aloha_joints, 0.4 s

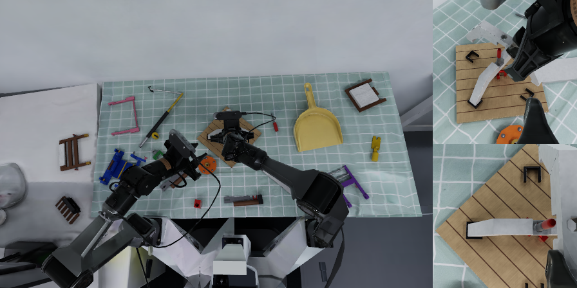R joints 53 105 -79 -32 50 67, 331 -2 142, 50 5 -86, 8 -100 -1, 16. L joints -34 57 -48 -19 36 24, 226 96 270, 51 -58 -64, -75 -66 0, 37. Camera 0 -11 1062, 30 6 -95, 1 -100 -6
[-0.589, 0.998, -0.829, -0.334, 0.637, 0.419, 0.37, 0.930, 1.838, -1.383, -0.557, 0.866, 1.161, 0.16]

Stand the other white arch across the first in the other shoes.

[-0.589, 0.998, -0.829, -0.334, 0.637, 0.420, 0.38, 0.945, 1.869, -1.391, -0.601, 0.859, 1.214, 0.00]
